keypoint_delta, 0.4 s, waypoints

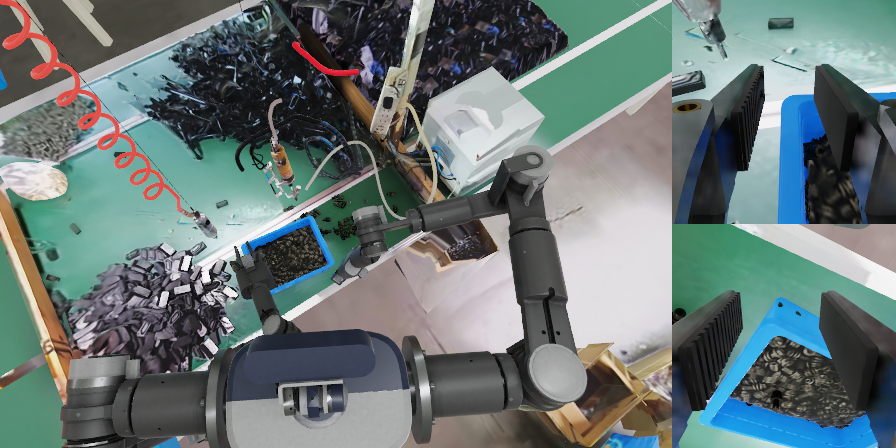R 5 1169 312, -21 97 14, -56 0 -83, 42. L -285 1164 372, -39 54 74, 90 6 43, 28. Camera 1282, -1 93 36, 100 1 0

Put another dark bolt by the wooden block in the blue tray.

R520495492503500504498501496 L499500500506500502498501498
